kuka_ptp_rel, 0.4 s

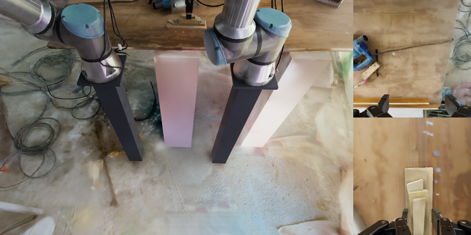R joints 111 -96 137 -132 -90 -68, 285 -43 59, 1 0 -100, -100 2 -1, 40. L joints 72 -126 112 -102 -82 -16, 375 350 406, 45 0 -89, 0 100 0, 88. Camera -616 -16 607, 55 2 -84, 3 -100 0

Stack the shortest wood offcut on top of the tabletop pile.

R: PTP_REL {A1 0.00, A2 -1.49, A3 -1.04, A4 2.55, A5 0.00, A6 0.01}
R: GRIP(80.9)
